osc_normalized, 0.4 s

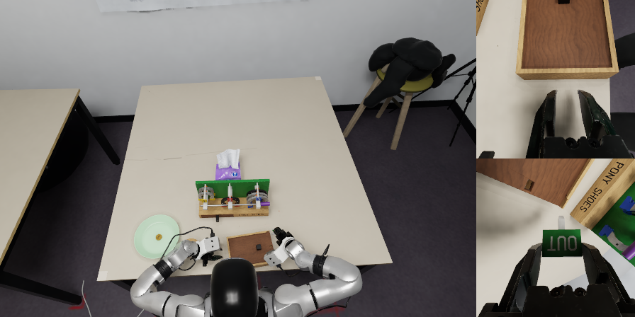R 272 -174 93, 65 14 -74, 55 59 59, 43. L 225 63 47, 7 -70 -71, -100 -9 -1, 24. Camera -88 2 1150, 57 -3 -82, -7 -100 -1

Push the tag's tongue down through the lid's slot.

[-0.110, 0.095, -0.008, -0.558, -0.046, 0.548, 1.00, 0.000, 0.000, 0.000, 0.000, 0.000, 0.000, 0.40]
